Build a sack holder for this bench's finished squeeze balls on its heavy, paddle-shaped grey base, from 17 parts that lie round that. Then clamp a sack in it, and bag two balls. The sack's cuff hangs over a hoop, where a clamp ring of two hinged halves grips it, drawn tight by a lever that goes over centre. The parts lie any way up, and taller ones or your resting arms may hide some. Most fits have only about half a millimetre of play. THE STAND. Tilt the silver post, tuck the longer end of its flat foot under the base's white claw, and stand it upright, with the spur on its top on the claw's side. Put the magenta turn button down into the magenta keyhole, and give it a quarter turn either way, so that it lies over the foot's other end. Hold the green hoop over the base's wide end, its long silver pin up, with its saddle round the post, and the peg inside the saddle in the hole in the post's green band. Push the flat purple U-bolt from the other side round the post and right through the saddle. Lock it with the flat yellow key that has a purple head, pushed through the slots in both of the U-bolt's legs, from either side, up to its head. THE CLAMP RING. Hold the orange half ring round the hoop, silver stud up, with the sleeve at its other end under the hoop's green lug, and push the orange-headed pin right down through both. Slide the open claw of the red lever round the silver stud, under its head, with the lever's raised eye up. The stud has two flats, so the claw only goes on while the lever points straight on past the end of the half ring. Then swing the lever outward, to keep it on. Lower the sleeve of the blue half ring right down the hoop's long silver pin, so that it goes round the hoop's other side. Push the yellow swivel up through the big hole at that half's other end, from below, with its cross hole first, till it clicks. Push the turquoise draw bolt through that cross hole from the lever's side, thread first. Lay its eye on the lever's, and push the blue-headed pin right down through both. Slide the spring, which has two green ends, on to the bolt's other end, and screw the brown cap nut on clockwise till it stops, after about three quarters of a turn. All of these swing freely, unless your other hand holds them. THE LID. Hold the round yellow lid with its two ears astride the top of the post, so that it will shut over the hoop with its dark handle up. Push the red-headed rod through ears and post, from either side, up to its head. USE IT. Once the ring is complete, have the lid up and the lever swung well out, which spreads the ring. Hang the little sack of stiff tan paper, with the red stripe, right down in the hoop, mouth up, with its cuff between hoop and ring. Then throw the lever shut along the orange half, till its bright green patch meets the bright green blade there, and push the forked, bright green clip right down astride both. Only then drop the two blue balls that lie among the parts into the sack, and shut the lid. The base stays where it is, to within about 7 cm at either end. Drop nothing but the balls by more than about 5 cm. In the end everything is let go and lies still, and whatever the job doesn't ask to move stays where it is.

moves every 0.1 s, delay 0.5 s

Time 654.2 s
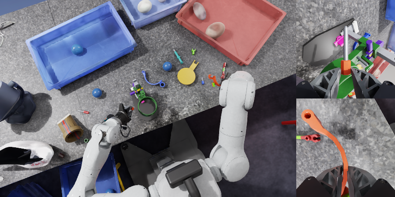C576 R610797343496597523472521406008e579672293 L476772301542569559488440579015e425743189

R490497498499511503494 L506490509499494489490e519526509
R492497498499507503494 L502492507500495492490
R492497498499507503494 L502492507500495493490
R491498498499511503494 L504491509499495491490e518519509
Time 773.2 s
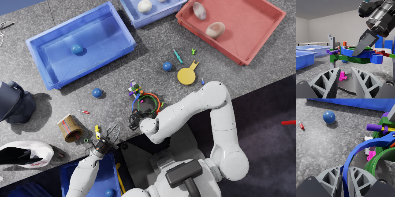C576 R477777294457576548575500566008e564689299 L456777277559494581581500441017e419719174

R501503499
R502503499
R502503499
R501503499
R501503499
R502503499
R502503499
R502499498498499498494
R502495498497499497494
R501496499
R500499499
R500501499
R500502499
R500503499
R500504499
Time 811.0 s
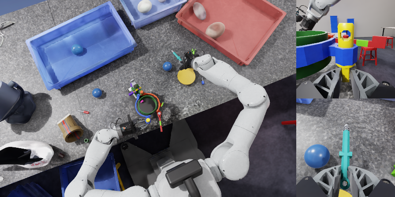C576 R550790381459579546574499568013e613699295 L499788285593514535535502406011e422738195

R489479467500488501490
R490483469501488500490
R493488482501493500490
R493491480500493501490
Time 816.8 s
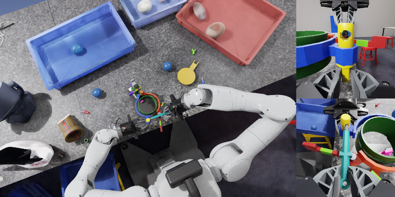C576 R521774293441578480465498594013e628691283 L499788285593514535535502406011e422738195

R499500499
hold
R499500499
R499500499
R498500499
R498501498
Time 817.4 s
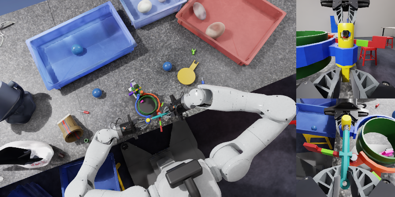C576 R521774292440578480465498594013e628691283 L499788285593514535535502406011e422738195

R498500498
R497500498
R496500497
R497500497
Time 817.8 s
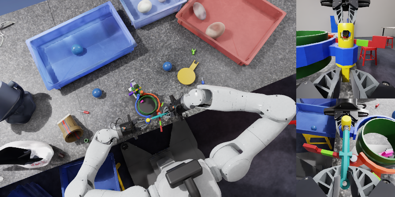C576 R521774292441578480465497594013e627691283 L499788285593514535535502406011e422738195

R498499498
R499499498
R499499498
R499499498
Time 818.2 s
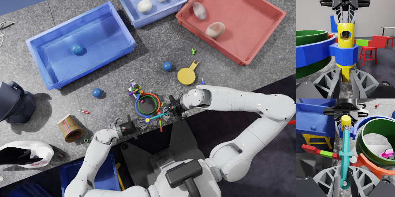C576 R520774292441578480466497594013e626690283 L498788284593515535535502406011e422738195

R499499498
R499499498
R499499498
R499499498
R499499498
R499499498
R499499498
R499499498
R502499499
R504499499
R505500499
R504500501
R502500501
hold
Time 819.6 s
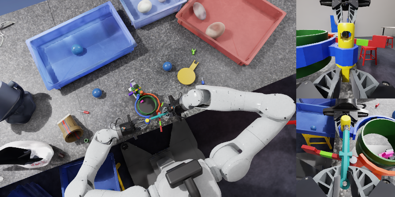C576 R520774292441578480465498594013e626690284 L498788284593515535535502406011e422738195

R500500500
hold
R499500500
R498500500
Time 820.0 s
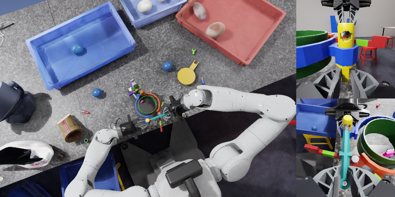C576 R521774291441578480465498594013e627691283 L499788285593514535535502406011e422738195

R498500499
R498501499
R498501499
R498501499
R498500499
hold
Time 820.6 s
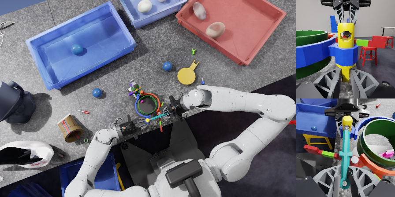C576 R520774291441578480465497594013e627691283 L499788285593514535535502406011e422738195

hold
hold
R503500500
R505500501
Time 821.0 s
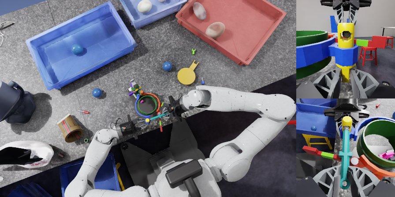C576 R519774291441578480465497594013e626690283 L499788285593514535535502406011e422738195

R504500501
R505499503500500498490
R506497505500500495490
R504497505501501497490
R500498504
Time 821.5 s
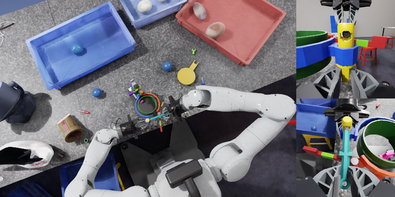C576 R520774291441578480465498594013e626690283 L499788285593514535535502406011e422738195

hold
hold
hold
R503500502
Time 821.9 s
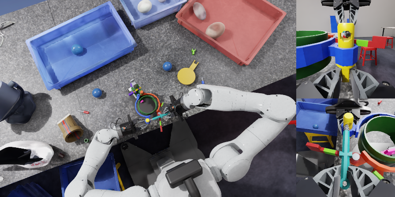C576 R522773292444580480465499594013e627690283 L499788285593514535535502406011e422738195

R505499503500499499490
R503499502
R499499502
R496500500
R495500498
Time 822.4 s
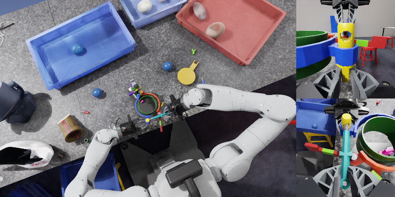C576 R522773292443580480465499594013e627690283 L499788285593514535535502406011e422738195

R496501497
R497501498
hold
hold
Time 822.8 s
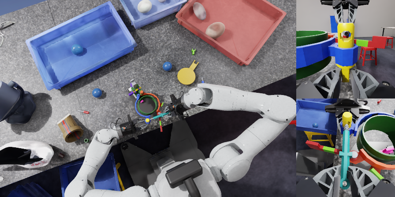C576 R522773293444580480465499593013e627690283 L499788285593514535535502406011e422738195

hold
hold
hold
hold
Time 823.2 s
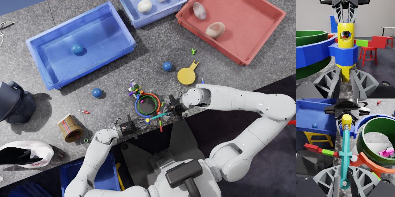C576 R521773292444580480464499593013e626689284 L499788285593514535535502406011e422738195

R499500500
R499500499
R499500499
R498500499
R498500499
R498501499
R498501499
R498500498
R497500498
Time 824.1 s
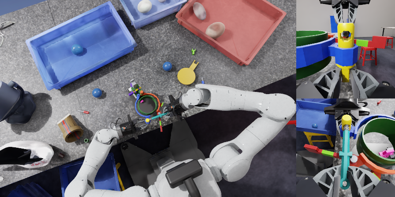C576 R520773292444580480465499594013e625689284 L499788285593514535535502406011e422738195

R496500498
R497500498
hold
hold
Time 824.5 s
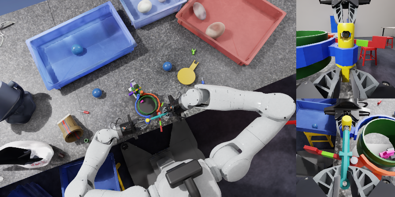C576 R520773292444580480465499594013e624688284 L499788285593514535535502406011e422738195

hold
R496501498
R491501497
R490501496
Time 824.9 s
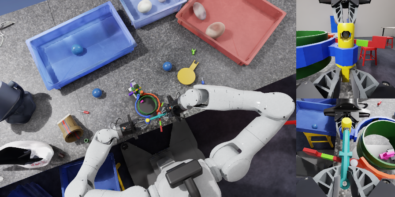C576 R519773291444580480465499594013e623688285 L499788285593514535535502406011e422738195

R490501496
R490501496
R490501496
R494501498
R495500499
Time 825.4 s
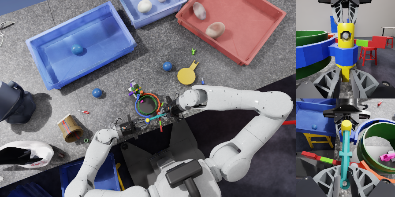C576 R516773290444580480465499594013e621687287 L499788285593514535535502406011e422738195

R495500498
R495501498
R496501499
R496500499
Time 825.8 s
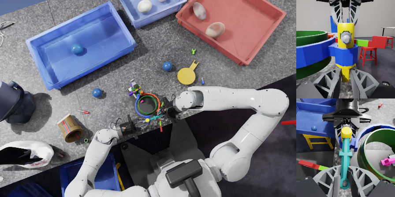C576 R512773289444580480465499594013e618686289 L499788285593514535535502406011e422738195

R496500499
R497501499
R497501499
R498500499
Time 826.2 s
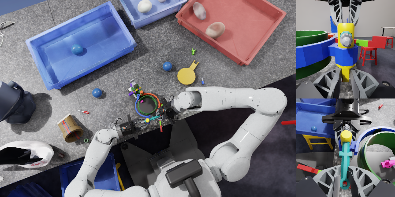C576 R510773288444580480465499594013e616686290 L499788285593514535535502406011e422738195

hold
hold
hold
L500500500500500500514
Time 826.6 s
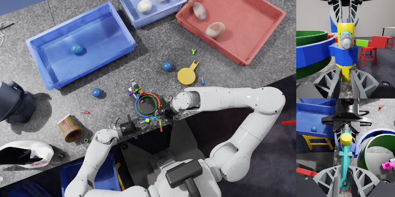C576 R509773287444580480465499594013e614685290 L499788285593514535535502406011e422738195

L500500500500500500511
L500500500500500500508
hold
hold
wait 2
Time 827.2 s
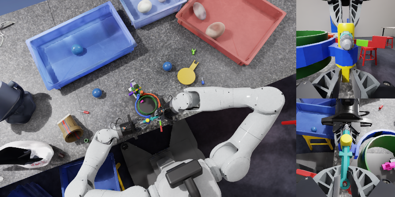C576 R509773287444580480465499593013e614685291 L499788285593514535535502406020e422738195

hold
R500501501 L496499498
R501502501 L492498497
R501502501 L490498497
L491498498
R501501501 L492499498
R501502501 L493499498
R501502501 L494499499
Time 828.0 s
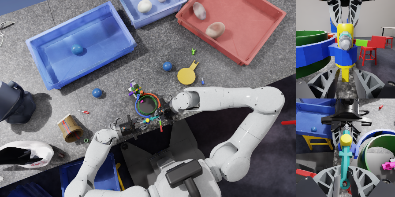C576 R509774287444580480465499594013e614685291 L498788284593514534535502406020e422738195

L494499499
L494499499
L494499499
L495499499
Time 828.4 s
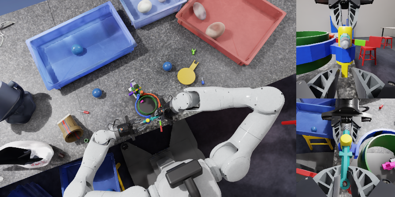C576 R509774287444580479464499593013e614685291 L495787283593514534535502406020e422737193

L495499499
L495499499
L495499499
L495499499
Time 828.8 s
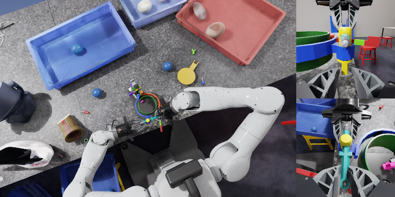C576 R509774287444580479464499593013e614686291 L493787282593514534535502406020e422736192

L495499499
L495499500
L495499500
L495499499
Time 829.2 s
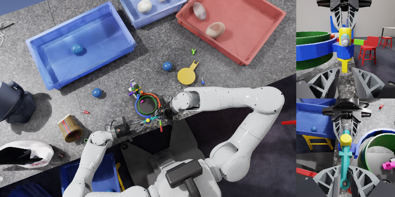C576 R509774288444580479464499593013e614686291 L491787281593514534535502406020e421735192

L496499499
L497499500
hold
hold
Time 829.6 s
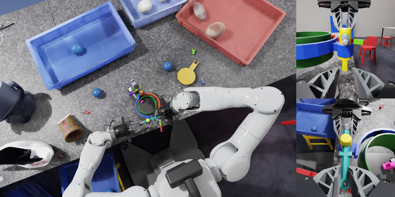C576 R509774288444580479464499593013e614686291 L490787281593514534535502406020e421735191

hold
hold
R500500500500500500514
R500500500500500500511
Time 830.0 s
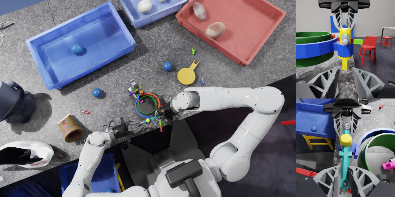C576 R509774288444580479464499593013e614686291 L489786281593514535535502406020e421735191

R500499499500500501508
hold
R499499498
hold
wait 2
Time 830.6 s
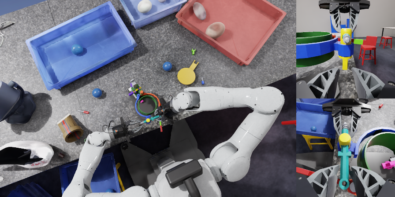C576 R509774288444580480465499594023e614686290 L488786281593514535535502406020e421735191

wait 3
R514484506501499499500
R527468511
R528478521505496498500
R527498524509491497500
R520506519507493497500
R520507519506494496500
R525510522508491494500
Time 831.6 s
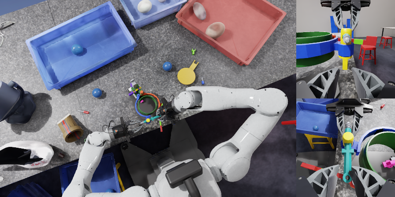C576 R515769289445581479463500593023e618685288 L488786281593514535535502406020e421735191

R519508519507493496500
R519508518506493496500
R525510521508491495500
R520508518507494496500
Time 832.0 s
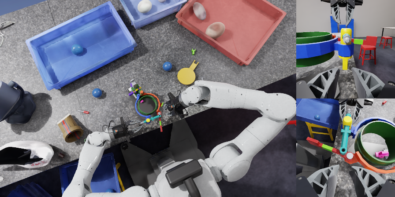C576 R524770296452586481451492587023e623685284 L488786281593514535535502406020e421735191

R519508517506493496500
R524510521508490495500
R520508517506494496500
R520508517506494496500
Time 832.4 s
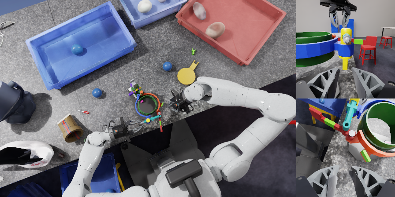C576 R534774304461591485439486578023e624684283 L488786281593514535535502406020e421735191

R525510521508490495500
R520508517506493496500
R519508517506494496500
R524510521509491495500
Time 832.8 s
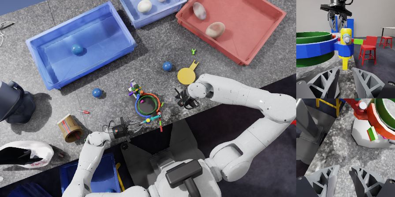C576 R541777310467594489430483570023e625684282 L488786281593514535535502406020e421735191

R520508516507493496500
R520508516506493496500
R524510521508491495500
R520508516506494496500
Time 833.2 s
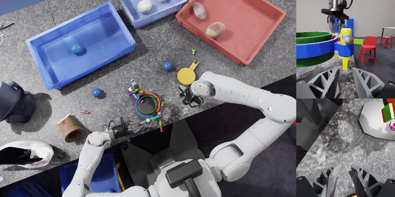C576 R550781318475597496420482557023e626685281 L488786281593514535535502406020e421735191

R520508516506493496500
R524510521508490495500
R520509516506494496500
R520509515506494496500
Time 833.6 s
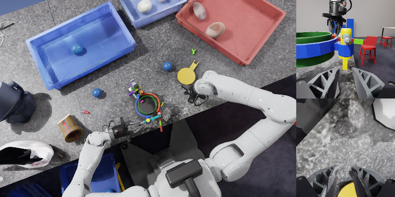C576 R559785325482598504412482543023e627685280 L488786281593514535535502406020e421735191

R524510520509490495500
R520508515506494496500
R520508515506494497500
R525510521508490495500
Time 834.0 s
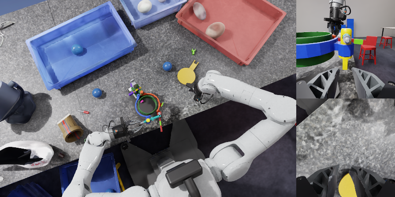C576 R567789332487599511406484531023e629687279 L488786281593514535535502406020e421735191

R521509514505494496500
R519508514506494496500
R521509516507492496500
R521509514506493496500
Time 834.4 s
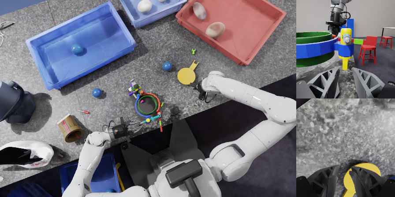C576 R575792339491597521402487517023e631689278 L488786281593514535535502406020e421735191

R513505509503497498500
R508506507502498499500
R508508509503498499500
R509509507502498498500
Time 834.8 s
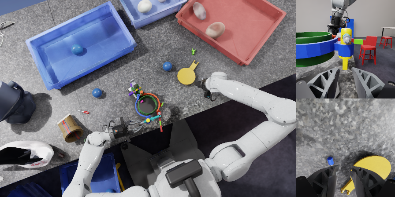C576 R584796345494595529400493503023e632691277 L488786281593514535535502406020e421735191

R507508506
R506506505501499499500
R505505505502499499500
R505504504
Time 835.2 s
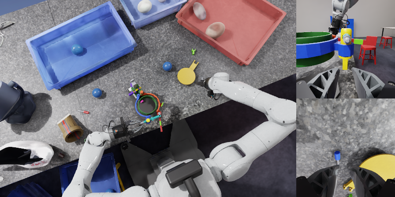C576 R588798349494594534400495498023e633692277 L488786281593514535535502406020e421735191

R505504503501499499500
R504504504
R504504504501499499500
R504502503
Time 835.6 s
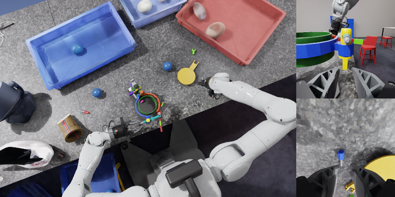C576 R589801351495594535400496495023e632693278 L488786281593514535535502406020e421735191

R502501502
R502500501
R502500501
hold
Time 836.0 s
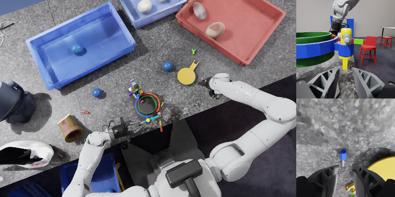C576 R590802352495593536400497494023e632693279 L488786281593514535535502406020e421735191

hold
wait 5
R500510499500501500500
R500518498499501500500
R501516495
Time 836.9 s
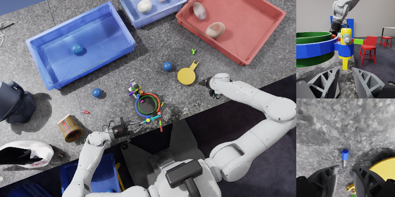C576 R591803352496593536400498493023e631693279 L488786281593514535535502406020e421735191

R501513499
R499512503
R500513502
R500511501
R500508500
R500506500
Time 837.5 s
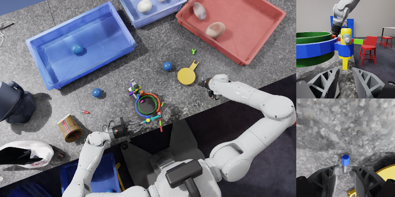C576 R591808353495593536400497494023e629694282 L488786281593514535535502406020e421735191

R500506500
R500505500
R499505501
R499506501
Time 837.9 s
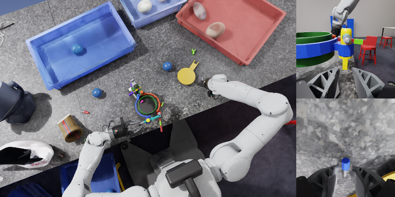C576 R591812354496593536400498494023e627695285 L488786281593514535535502406020e421735191

R499506501
R500504499499501499478
R500501499500501499478
R499501499500500500488
